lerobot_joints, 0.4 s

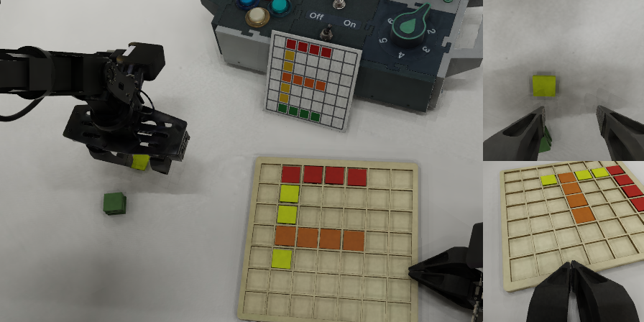R joints 9 43 67 -54 -67 -21, 190 -93 18, 23 81 -54, 96 -28 -1, 0. L joints -6 20 35 0 34 6, 324 257 38, 0 0 -100, -21 -98 0, 47. Camera 0 4 729, 42 16 -89, 7 -99 -14
{"right_j1.pos": 9.3, "right_j2.pos": 43.3, "right_j3.pos": 67.3, "right_j4.pos": -53.8, "right_j5.pos": -67.1, "right_j6.pos": -20.8, "right_grip.pos": 0, "left_j1.pos": -6.1, "left_j2.pos": 19.7, "left_j3.pos": 35.2, "left_j4.pos": -0.4, "left_j5.pos": 33.7, "left_j6.pos": 5.6, "left_grip.pos": 69}

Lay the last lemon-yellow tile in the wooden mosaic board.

{"right_j1.pos": 9.5, "right_j2.pos": 43.3, "right_j3.pos": 67.2, "right_j4.pos": -53.3, "right_j5.pos": -66.2, "right_j6.pos": -20.5, "right_grip.pos": 0, "left_j1.pos": -2.0, "left_j2.pos": 23.3, "left_j3.pos": 32.2, "left_j4.pos": -0.7, "left_j5.pos": 33.2, "left_j6.pos": 10.7, "left_grip.pos": 70}
